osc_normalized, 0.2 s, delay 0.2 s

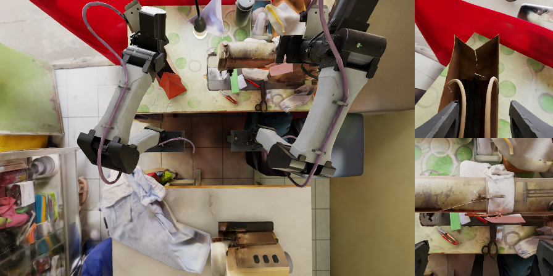R 275 -264 364, 47 1 -88, 0 -100 -2, 90. L 372 206 300, 71 35 -61, 48 -87 7, 42. Camera 11 2 881, -1 0 -100, -1 -100 0

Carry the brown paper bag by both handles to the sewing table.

[0.000, 0.000, 0.000, 0.000, 0.000, 0.000, -1.00, 0.002, 0.002, 0.001, -0.003, 0.004, 0.004, -0.79]
